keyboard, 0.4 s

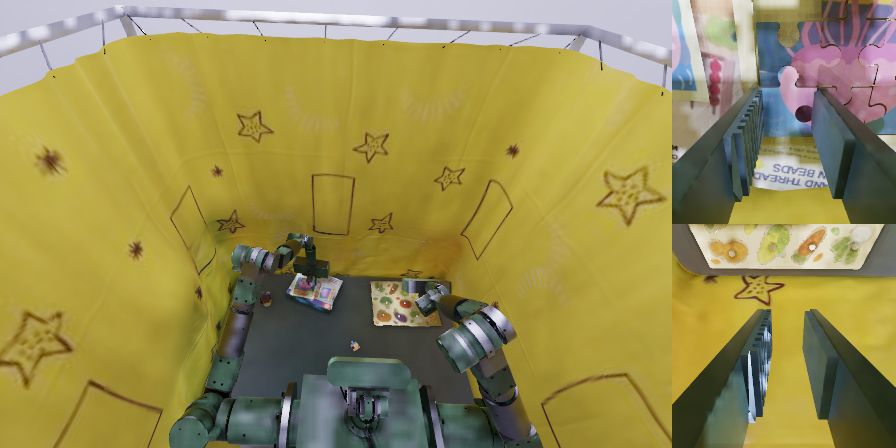R 348 918 594, 2 77 64, -100 1 2, 18. L -78 1095 702, 1 100 1, -98 0 19, 27. Camera 1147, 2 71 70, 100 -3 0

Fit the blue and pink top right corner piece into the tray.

R> x1 L> a1 r1 i1 z15
